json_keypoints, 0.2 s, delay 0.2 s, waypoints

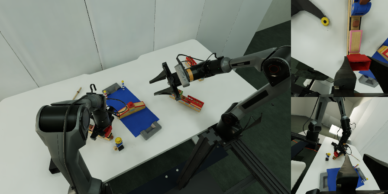R 215 -50 288, 19 97 -17, 90 -10 42, 45. L 257 181 73, 3 1 -100, 62 -78 1, 51. Camera -179 207 804, 55 -30 -78, -48 -88 0
{"right": {"points": [192.6, -166.2, 309.1, 186.0, -47.0, 274.6, 244.9, -53.7, 301.7]}, "left": {"points": [253.6, 180.2, 193.1, 279.7, 153.4, 73.6, 235.1, 209.3, 72.8]}}

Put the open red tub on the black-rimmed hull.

{"right": {"points": [193.4, -166.3, 308.5, 185.7, -47.0, 274.0, 245.2, -53.4, 301.5]}, "left": {"points": [256.9, 181.6, 189.6, 268.5, 171.2, 69.7, 249.6, 195.0, 69.6]}}
